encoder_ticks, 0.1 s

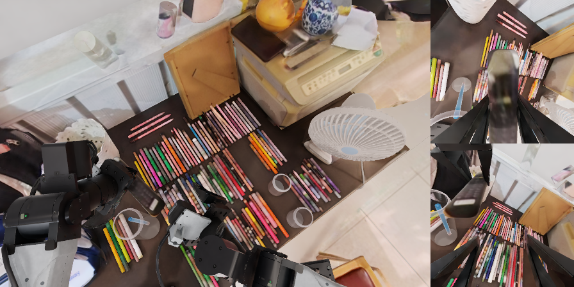R joints 63 65 48 -9 29 -13, 236 50 245, 79 47 -39, 61 -68 42, 70. L joints -2 79 84 -71 10 -49, 305 191 243, 41 -19 -89, 61 -67 42, 40. Camera 144 -2 793, 38 -5 -93, -14 -99 0
2763,2786,2592,1941,2383,1897,70,2031,2941,3002,1245,2164,1494,40

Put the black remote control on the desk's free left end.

2767,2786,2580,1896,2401,1910,70,2062,2880,3038,1182,2139,1516,29
